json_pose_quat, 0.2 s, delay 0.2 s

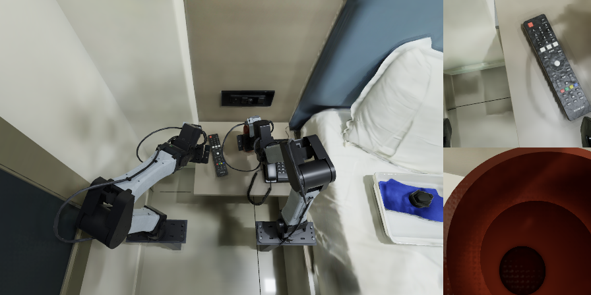R 398 -116 117, 71 20 -68, 28 -96 0, 94. L 289 115 184, 54 -9 -84, -16 -99 0, 98. Camera -143 8 1012, 47 0 -88, 2 -100 1
{"right": {"position": [0.398, -0.116, 0.117], "rotation": [0.056, -0.907, -0.129, -0.398], "gripper": 0.094}, "left": {"position": [0.289, 0.115, 0.184], "rotation": [0.023, 0.955, -0.078, 0.285], "gripper": 0.098}}

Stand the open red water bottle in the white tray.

{"right": {"position": [0.411, -0.119, 0.120], "rotation": [0.054, -0.905, -0.122, -0.405], "gripper": 0.095}, "left": {"position": [0.289, 0.115, 0.183]}}
